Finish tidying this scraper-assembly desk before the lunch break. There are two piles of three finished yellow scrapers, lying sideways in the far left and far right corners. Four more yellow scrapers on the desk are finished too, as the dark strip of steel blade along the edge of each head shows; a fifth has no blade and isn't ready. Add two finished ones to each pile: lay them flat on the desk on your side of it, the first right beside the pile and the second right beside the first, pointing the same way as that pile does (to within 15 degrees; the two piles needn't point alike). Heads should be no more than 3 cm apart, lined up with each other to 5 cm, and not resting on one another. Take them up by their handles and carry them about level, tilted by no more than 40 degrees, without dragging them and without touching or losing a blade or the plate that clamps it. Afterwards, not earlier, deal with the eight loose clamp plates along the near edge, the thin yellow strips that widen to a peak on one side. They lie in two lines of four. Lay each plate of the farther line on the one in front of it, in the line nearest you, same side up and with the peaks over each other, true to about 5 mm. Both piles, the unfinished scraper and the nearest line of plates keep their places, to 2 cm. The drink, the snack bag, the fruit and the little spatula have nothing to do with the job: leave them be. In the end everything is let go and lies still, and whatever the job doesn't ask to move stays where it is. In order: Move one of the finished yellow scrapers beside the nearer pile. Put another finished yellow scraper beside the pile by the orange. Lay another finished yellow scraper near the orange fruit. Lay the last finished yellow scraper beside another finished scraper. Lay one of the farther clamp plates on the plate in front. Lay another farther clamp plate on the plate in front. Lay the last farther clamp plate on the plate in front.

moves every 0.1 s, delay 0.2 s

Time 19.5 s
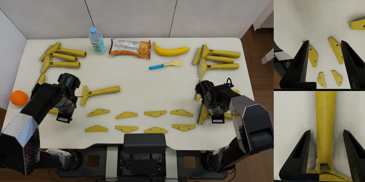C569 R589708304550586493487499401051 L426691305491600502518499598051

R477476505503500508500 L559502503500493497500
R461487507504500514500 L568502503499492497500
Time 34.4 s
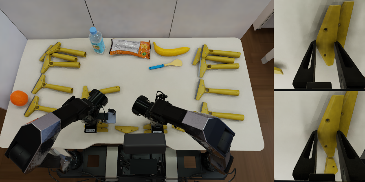C569 R513709291501600499501499400029 L445709294501600499500499400029

R500505496 L500504496
R500504500501500499523 L501503500501500499523
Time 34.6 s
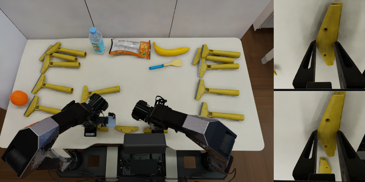C569 R513710289501600500501500400029 L445710292501600500500500400029

R501502501500500499523 L500502501500499499523
R500501501500500499516 L500500501500499499516
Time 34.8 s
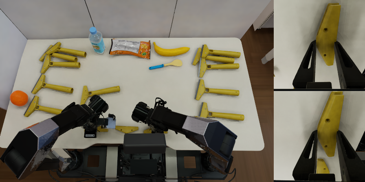C569 R513710289501600500501500400042 L445710292501600500500500400042

hold
R500497500500500500540 L500496501500500500540
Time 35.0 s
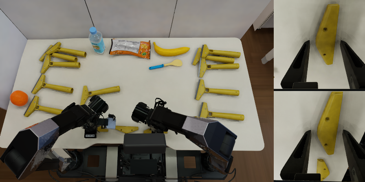C569 R513711289501600500501500400051 L445710292502600500500500400051

R501492500500500500540 L500493501500500500540
R501474501500500500533 L499479501500499500532
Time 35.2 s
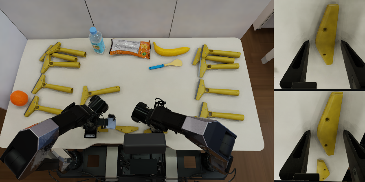C569 R514711289502600500501500400064 L445710291502600500500500400065

R502459502501500500514 L499467502501500500513
R514454506501500502505 L492459508502500499505
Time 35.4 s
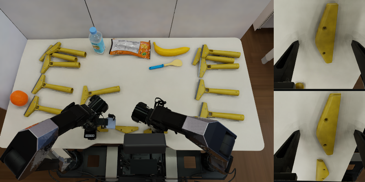C569 R515705289504600499502499400094 L445706291501600499500499400094

R527457509 L483457513
R547472513 L469469520
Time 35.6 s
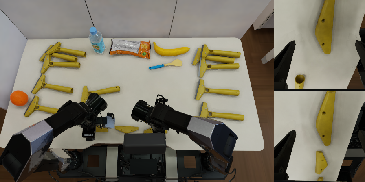C569 R518697290503600499503499400096 L443698292501600499498499400097

R558486515501502502500 L460482526501497500500
R560496512501503501500 L458494524499496501500
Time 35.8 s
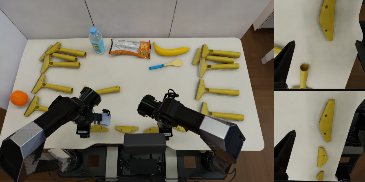C569 R524692292501600500504500400096 L440692296503600501496501400097

R553500511501503501500 L462499523499496501500
R534501507 L474502515499496502500
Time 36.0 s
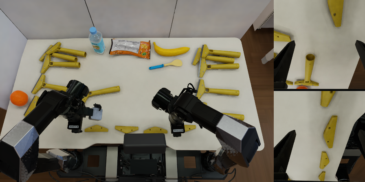C569 R536691294501600500503500400096 L431691300503600501497501400097

R519501504 L485502508499497501500
R507501502 L494501503
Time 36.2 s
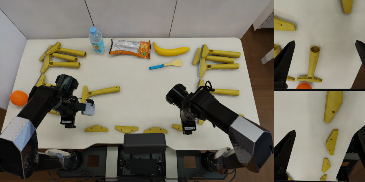C569 R544691296500600500502500400096 L425691303501600500500500400097

R503501502 L497501502
L499500502
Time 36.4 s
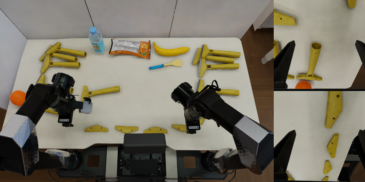C569 R545692296500600500502500400096 L424692304501600500499500400097

hold
hold
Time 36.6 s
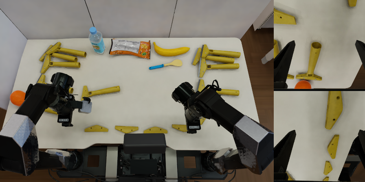C569 R545692296500600500501500400096 L424692304501600500499500400097

hold
hold
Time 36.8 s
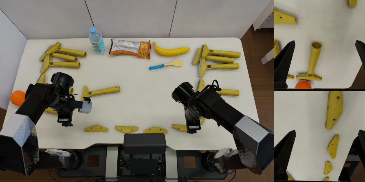C569 R545692296500600500501500400096 L424692304501600500499500400097

hold
hold
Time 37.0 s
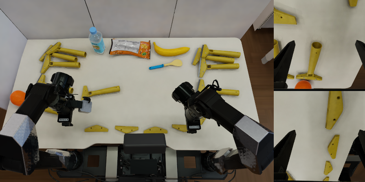C569 R545692296500600500501500400096 L424692304501600500500500400097

hold
hold
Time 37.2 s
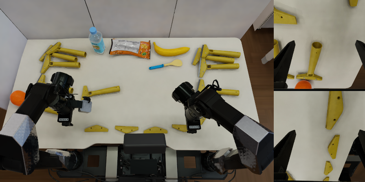C569 R545692296500600500501500400096 L424692304501600500500500400097

hold
hold
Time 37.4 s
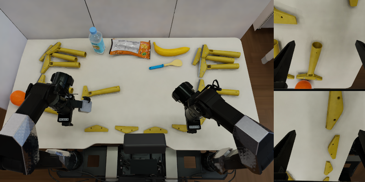C569 R545692296500600500501500400096 L424692304501600500500500400097

hold
hold
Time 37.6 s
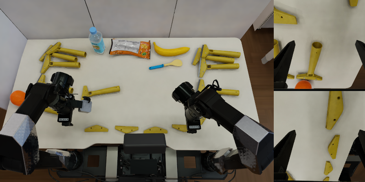C569 R545692296500600500501500400096 L424692304501600500500500400097

done
